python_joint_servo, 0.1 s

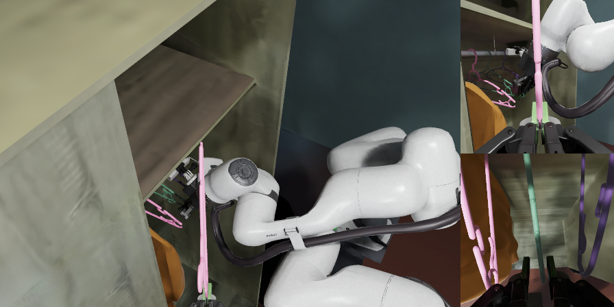R joints -32 -53 85 -141 47 149 24, 394 156 337, 57 -1 -82, 0 -100 1, 26. L joints 1 -73 101 -153 -10 89 112, 177 362 411, 52 -83 20, -85 -53 0, 7. Camera -107 718 1373, 36 -58 -74, -85 -53 0
right.servo_j([-0.560, -0.917, 1.489, -2.460, 0.819, 2.597, 0.419])
right.gripper.move(0.026)
left.servo_j([0.010, -1.268, 1.761, -2.664, -0.183, 1.546, 1.961])
left.gripper.move(0.007)

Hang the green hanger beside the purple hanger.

right.servo_j([-0.567, -0.883, 1.492, -2.452, 0.822, 2.613, 0.380])
right.gripper.move(0.000)
left.gripper.move(0.000)
